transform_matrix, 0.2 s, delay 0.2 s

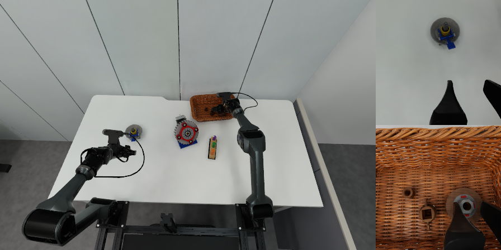R 603 -235 43, 50 6 -86, 12 -99 0, 35. L 259 286 174, 50 -4 -87, -9 -100 0, 50. Camera -117 -13 1014, 52 -1 -85, 2 -100 2
right matrix: 0.857 0.124 0.500 0.603 0.107 -0.992 0.063 -0.235 0.504 -0.001 -0.864 0.043; gripper: 0.035
left matrix: 0.862 -0.088 0.499 0.259 -0.078 -0.996 -0.041 0.286 0.500 -0.004 -0.866 0.174; gripper: 0.050

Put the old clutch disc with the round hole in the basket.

right matrix: 0.859 0.124 0.497 0.597 0.107 -0.992 0.063 -0.233 0.501 -0.001 -0.866 0.072; gripper: 0.036
left matrix: 0.863 -0.088 0.498 0.259 -0.078 -0.996 -0.041 0.286 0.500 -0.004 -0.866 0.174
